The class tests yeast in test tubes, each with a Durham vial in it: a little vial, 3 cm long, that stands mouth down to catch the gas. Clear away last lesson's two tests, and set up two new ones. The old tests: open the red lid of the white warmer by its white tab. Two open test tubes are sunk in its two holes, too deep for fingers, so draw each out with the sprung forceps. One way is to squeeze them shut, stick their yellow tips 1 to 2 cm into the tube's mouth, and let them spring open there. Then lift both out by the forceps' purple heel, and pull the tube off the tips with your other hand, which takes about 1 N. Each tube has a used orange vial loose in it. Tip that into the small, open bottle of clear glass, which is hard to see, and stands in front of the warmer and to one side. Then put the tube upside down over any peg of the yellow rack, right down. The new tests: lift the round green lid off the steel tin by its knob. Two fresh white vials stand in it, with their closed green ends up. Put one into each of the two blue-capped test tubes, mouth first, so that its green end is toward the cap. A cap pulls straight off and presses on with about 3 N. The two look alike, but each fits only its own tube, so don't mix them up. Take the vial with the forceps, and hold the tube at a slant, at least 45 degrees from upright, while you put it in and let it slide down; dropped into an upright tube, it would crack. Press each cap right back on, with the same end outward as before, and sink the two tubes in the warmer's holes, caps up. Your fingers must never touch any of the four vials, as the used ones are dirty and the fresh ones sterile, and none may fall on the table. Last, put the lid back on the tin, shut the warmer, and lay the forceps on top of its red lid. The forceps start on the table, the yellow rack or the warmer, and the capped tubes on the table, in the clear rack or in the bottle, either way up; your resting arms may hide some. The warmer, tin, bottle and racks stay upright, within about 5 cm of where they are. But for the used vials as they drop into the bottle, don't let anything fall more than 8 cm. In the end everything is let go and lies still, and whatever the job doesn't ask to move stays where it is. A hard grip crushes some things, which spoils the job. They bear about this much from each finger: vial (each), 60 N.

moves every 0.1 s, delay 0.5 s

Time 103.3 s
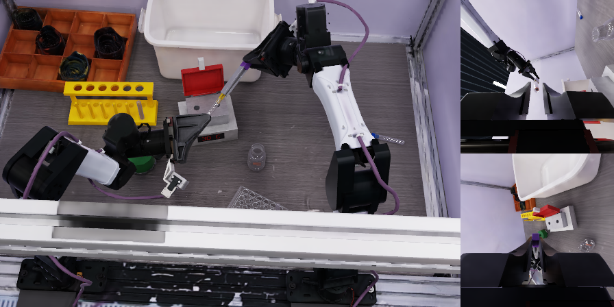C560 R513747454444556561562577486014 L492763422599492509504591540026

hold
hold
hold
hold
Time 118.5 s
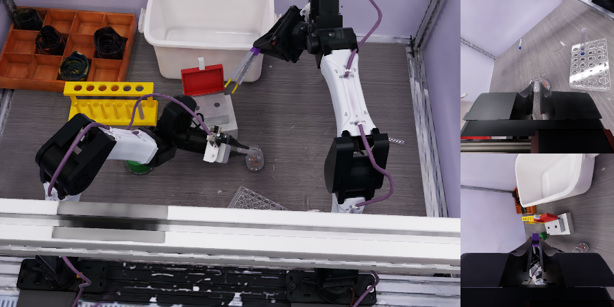C560 R519744461443556561561578486014 L514793419596525490478550416010

L504481502495494502490
L502483500497496501490
L500485500498497500490
L499486500
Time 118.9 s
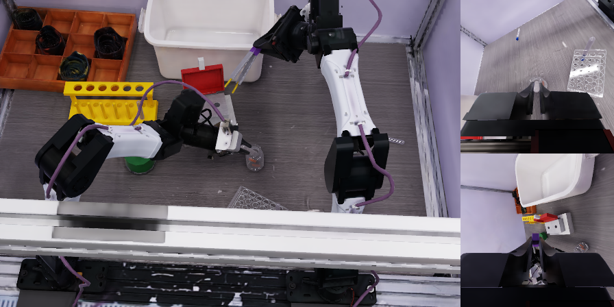C560 R519744461443556561561578486014 L516792420594533495483535408010

L499485500
L499485500
L499484501
L500485501
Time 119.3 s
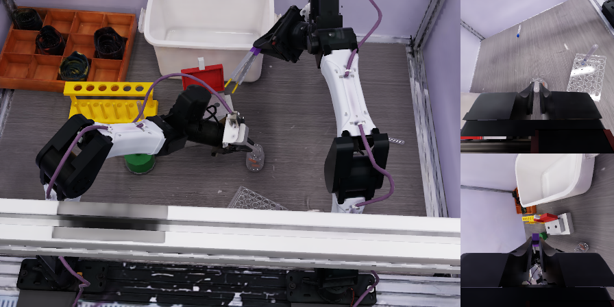C560 R519744461443556561561578486014 L517791421593536497485530406010

L500487501
L500494500
hold
L500504499
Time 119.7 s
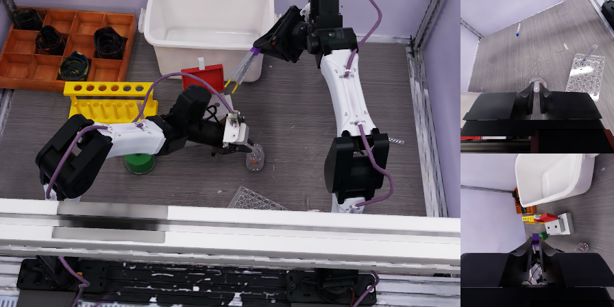C560 R519744461443556561561578486014 L517791421593537497486529405010

L500504499
L500504499
L500503499
L500503500
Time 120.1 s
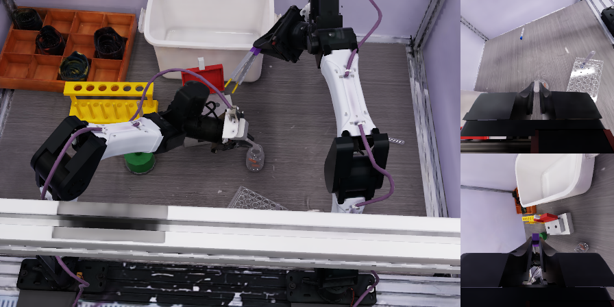C560 R519744461443556561561578486014 L517786421594535499488530405010

L500503500
L500503500
L500503500
L500503500
R500500500500500500490 L498500500
L497498501
L494488499
L492478497
L481469500499495501490
L471459505498490501490
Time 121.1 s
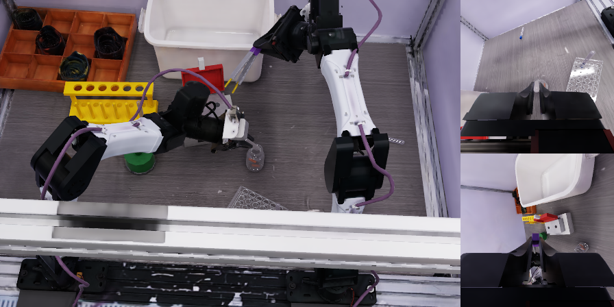C560 R519744461443556561561578486014 L517786421594535499488530405010

L450465519493477504490
L431480531487466508490
R494505495500497496490 L416500539480456511490
R488509491501493493490 L408515539475451513490
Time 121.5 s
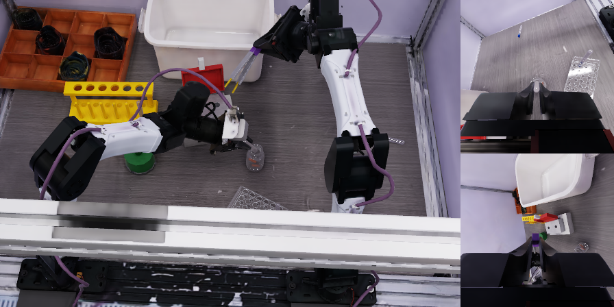C560 R519744461443556561561578486014 L516786420593537498487528405010

R477522481503483484490 L409521536474450511490
R466533472506474475490 L410520534476450510490
R457543464508465468490 L409518533477449508490
R455550461509460464490 L407515534479448507490
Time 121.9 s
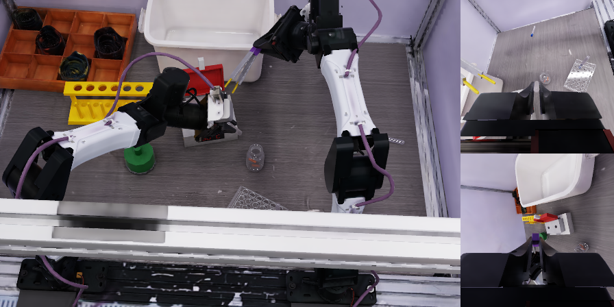C560 R519744461443556561561578486014 L504772425592537515506525403010

R460555462509458463490 L405512535481446505490
R464560465509457462490 L404505537484445504490
R467565468509456463490 L408499538488446502490
R468567468508455463490 L411499537489447502490
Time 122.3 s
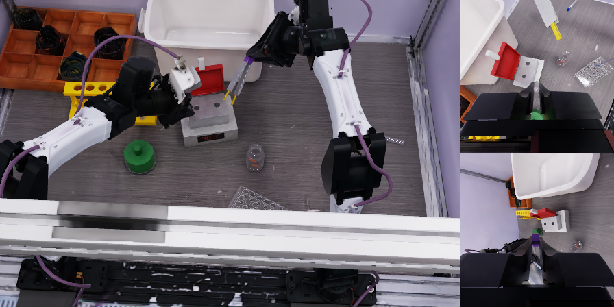C560 R513748456442561554571570499014 L479773437573551546548509413010

R471563469508455465490 L429511528490457502490
R472558470509456467490 L446522520491467502490
R473556470509455468490 L467525508493480502490
R473556470509453469490 L480521504496488501490
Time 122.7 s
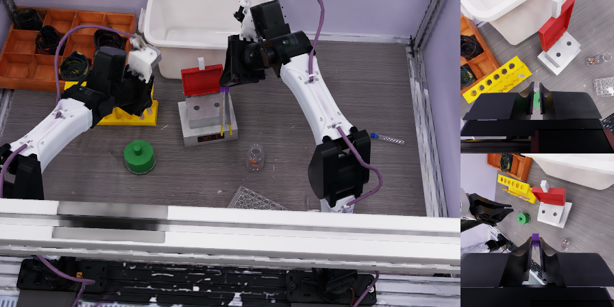C560 R497757443442572538581544538014 L452776447541564565585499447010

R473556470509451469490 L487514503498493501490
R473557470508450469490 L490513502498495501490
R475556469507449470490 L490513502498496502490
R476554470507449471490 L490513502498496502490
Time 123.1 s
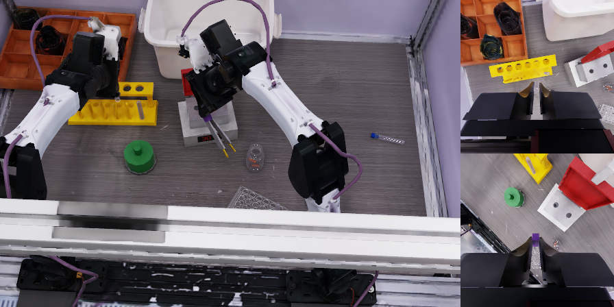C560 R485771432452585523565517574014 L433776456513569571599498484010

R478554470506448471490 L490513502498497502490
R478553469506448471490 L491513502498497502490
R478552469505447471490 L492512502498497501490
R480552468505446470490 L494509502
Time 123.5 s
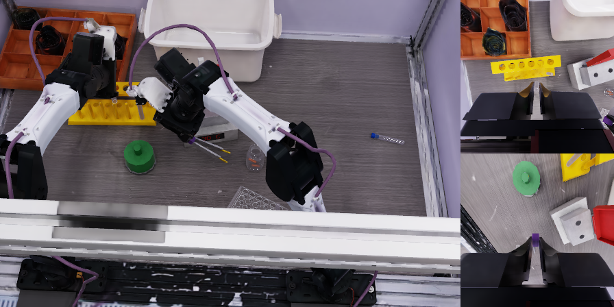C560 R473783422465593512525497597014 L431777456510570571599497489010

R485549471504450472490 L497504502
R490546474503454473490 L499499502
R500542482501466477490 L501498501
R506538489501475481490 L501498500
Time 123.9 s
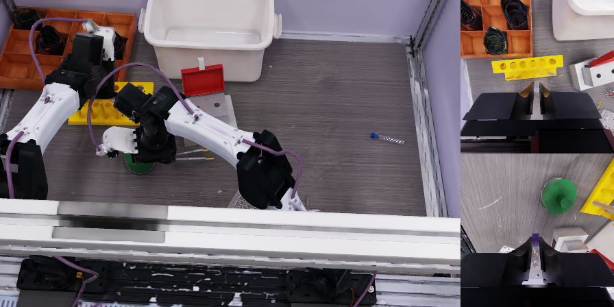C560 R462795412479598507475488596014 L430779456508571570600498490010

R514536494500485484490
R515534496500491487490
R516534495499494487490
R513532495499495489490
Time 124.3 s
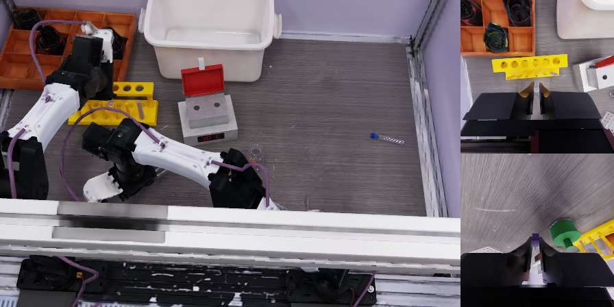C560 R451806403493600507433490574014 L428781457507572569600498492010

R511527496499496491490
R512526495499497490490
R513525494498497490490
R513524494499497490490
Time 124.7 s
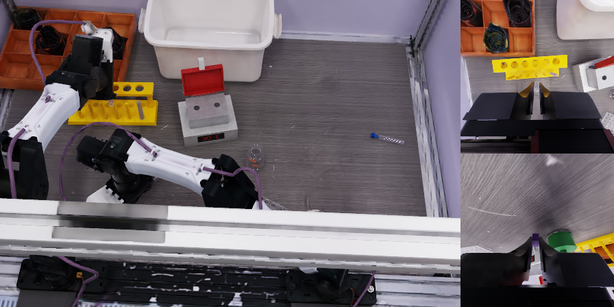C560 R451811402499600508423494564014 L428781457507572570600498492010

R513524494499497490490
R513524494498497490490
R512522494498497491490
R510516494498498493490
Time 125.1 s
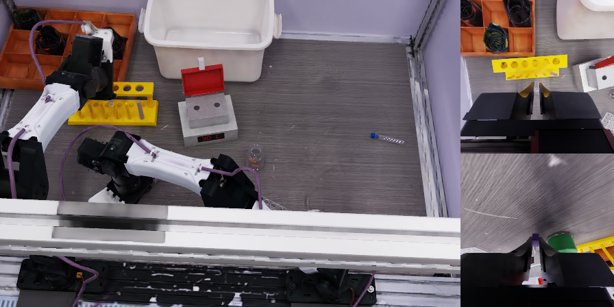C560 R450812403499600508422494563014 L428781457507572570600498492010

R507507495499499495490
R503503496
R502502497
R502502497
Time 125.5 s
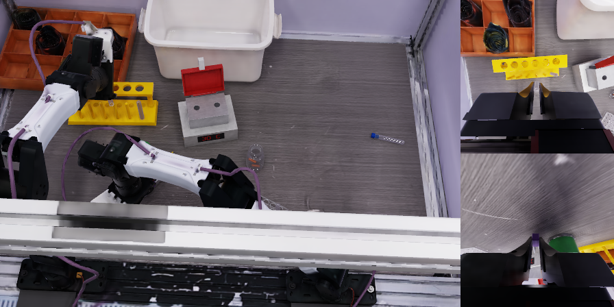C560 R452815403502600508422496562014 L428781457507572570600498492010

R501501497
R500501497
R500501497
R500501497
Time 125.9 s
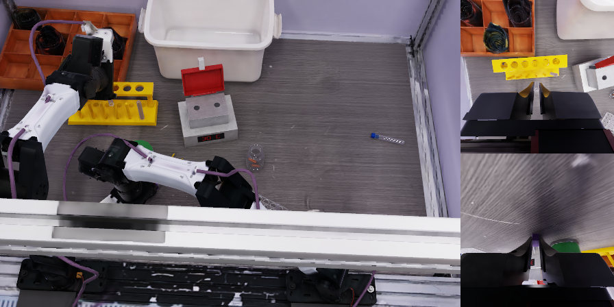C560 R453817402506599509420499560014 L428781457507572570600498492010

R500501498
R500501498
R500501498
R499501498
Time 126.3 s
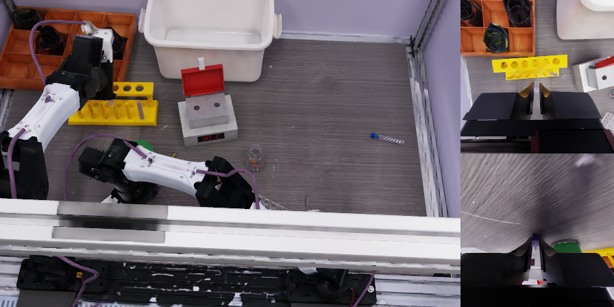C560 R453817402507599509420500560014 L428781457507572570600498492010

R499501498
R499501498
R500501498
R500501498
R500501498499500501527 L501501502
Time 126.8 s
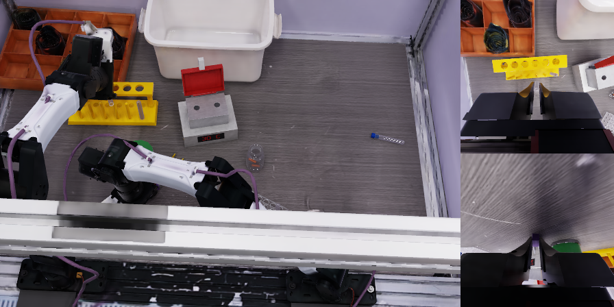C560 R454817402507599509420500560014 L428780457507571570600498492010

R500501498499500501527 L501501504501500500490
R500500501500499500524 L501502507502500500490
R497500507503499501500 L501503511503500500490
R496494507504498501500 L501505513504500500490
R496489506504498501500 L501506513504500500490
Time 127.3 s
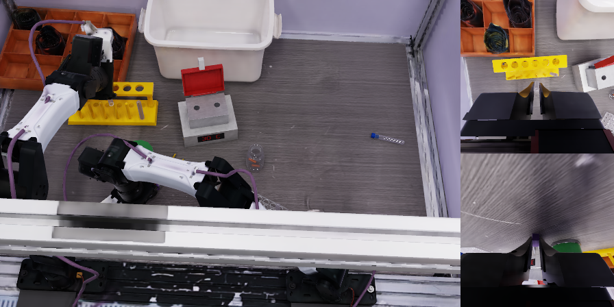C560 R453818402507599508420501561015 L428780457507571570600498492010

R501478505504500500500 L501508511
R505468504505501500500 L500508510
R529460499508507494500 L500508509
R551456495511513489500 L500508508
